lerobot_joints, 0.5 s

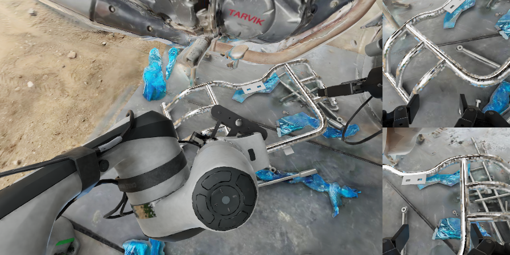R joints -19 -16 11 -149 53 143 -74, 499 -386 228, 41 38 -83, 46 -87 -17, 89. L joints 25 -35 -91 -141 -11 155 -40, 307 -76 182, 55 -4 -83, -33 -93 -18, 63. Camera 76 -34 697, 47 6 -88, 13 -99 0
{"right_j1.pos": -18.7, "right_j2.pos": -16.0, "right_j3.pos": 10.9, "right_j4.pos": -148.7, "right_j5.pos": 53.1, "right_j6.pos": 143.0, "right_j7.pos": -74.1, "right_grip.pos": 100, "left_j1.pos": 24.6, "left_j2.pos": -35.1, "left_j3.pos": -90.9, "left_j4.pos": -140.5, "left_j5.pos": -10.8, "left_j6.pos": 154.8, "left_j7.pos": -39.8, "left_grip.pos": 70}

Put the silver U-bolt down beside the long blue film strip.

{"right_j1.pos": -19.4, "right_j2.pos": -17.3, "right_j3.pos": 10.8, "right_j4.pos": -150.7, "right_j5.pos": 51.9, "right_j6.pos": 142.6, "right_j7.pos": -72.8, "right_grip.pos": 100, "left_j1.pos": 29.7, "left_j2.pos": -17.0, "left_j3.pos": -97.9, "left_j4.pos": -149.4, "left_j5.pos": -9.1, "left_j6.pos": 172.6, "left_j7.pos": -27.0, "left_grip.pos": 76}
